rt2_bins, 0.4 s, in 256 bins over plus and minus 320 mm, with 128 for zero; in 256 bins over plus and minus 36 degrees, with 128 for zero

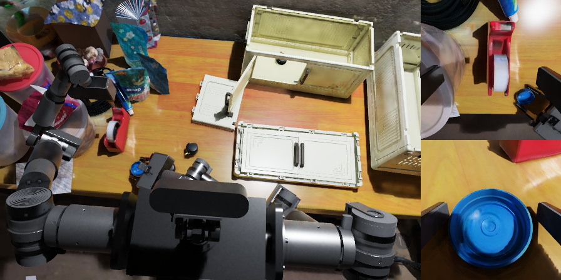R 275 282 17, 29 76 -59, 93 -36 0, 79. L 457 408 208, -1 -1 -100, -1 -100 1, 80. Camera -45 -16 1236, 35 1 -93, 7 -100 2

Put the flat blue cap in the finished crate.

0 129 128 129 129 127 127 23 128 128 128 128 128 128 0
